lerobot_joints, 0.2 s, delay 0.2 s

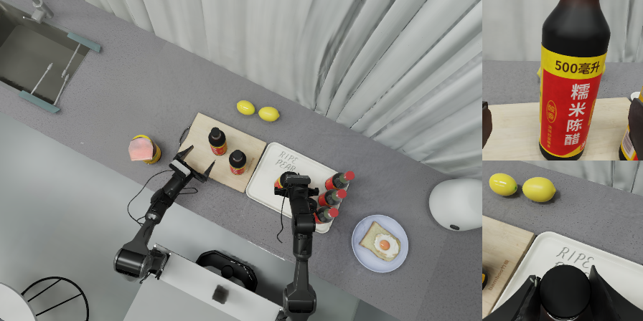R joints 24 111 -127 2 59 2, 480 -61 242, 67 34 -66, 41 -91 -5, 31. L joints 10 83 -42 40 -36 -36, 429 277 140, 96 -21 -18, -21 -98 2, 98. Camera 228 19 1418, 19 9 -98, 43 -90 0
{"right_j1.pos": 24.5, "right_j2.pos": 110.8, "right_j3.pos": -126.8, "right_j4.pos": 2.4, "right_j5.pos": 59.2, "right_j6.pos": 2.5, "right_grip.pos": 31, "left_j1.pos": 9.8, "left_j2.pos": 83.4, "left_j3.pos": -42.0, "left_j4.pos": 40.2, "left_j5.pos": -36.5, "left_j6.pos": -35.6, "left_grip.pos": 100}

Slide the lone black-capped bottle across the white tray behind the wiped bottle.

{"right_j1.pos": 16.6, "right_j2.pos": 108.2, "right_j3.pos": -122.0, "right_j4.pos": 1.9, "right_j5.pos": 59.7, "right_j6.pos": 0.6, "right_grip.pos": 0, "left_j1.pos": 9.7, "left_j2.pos": 83.4, "left_j3.pos": -42.0, "left_j4.pos": 40.2, "left_j5.pos": -36.5, "left_j6.pos": -35.6, "left_grip.pos": 100}
